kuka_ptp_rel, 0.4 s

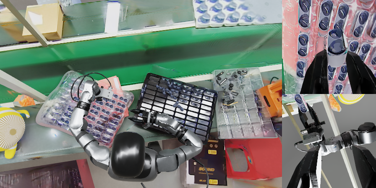R joints -32 -53 42 -24 -111 -10 -27, 220 27 207, 16 98 -8, -93 18 34, 39. L joints -78 60 -62 29 2 5 -88, 328 208 135, -6 -11 -99, -98 19 4, 23. Camera 42 -28 1139, 30 1 -95, 3 -100 0

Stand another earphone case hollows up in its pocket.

R: PTP_REL {A1 0.24, A2 6.28, A3 2.50, A4 12.92, A5 9.94, A6 3.78, A7 -15.95}
R: GRIP(39.7)
L: PTP_REL {A1 13.38, A2 11.13, A3 9.27, A4 -10.62, A5 -36.18, A6 12.25, A7 4.99}
L: GRIP(10.4)
